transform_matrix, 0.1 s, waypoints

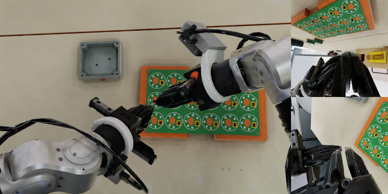R 311 10 124, -11 80 -59, 56 -44 -71, 8. L 295 34 118, 56 -44 -70, 55 83 -8, 2. Camera 163 -12 690, 26 9 -96, 1 -100 -8
right matrix: 0.824 0.557 -0.109 0.311 0.403 -0.439 0.803 0.010 0.400 -0.705 -0.585 0.124; gripper: 0.008
left matrix: -0.615 0.551 0.564 0.295 0.338 0.831 -0.442 0.034 -0.712 -0.081 -0.697 0.118; gripper: 0.002

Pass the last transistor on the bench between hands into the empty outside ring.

right matrix: 0.820 0.564 -0.093 0.313 0.395 -0.442 0.805 0.012 0.413 -0.697 -0.586 0.130
left matrix: -0.618 0.551 0.561 0.295 0.338 0.831 -0.442 0.034 -0.710 -0.084 -0.699 0.117; gripper: 0.000
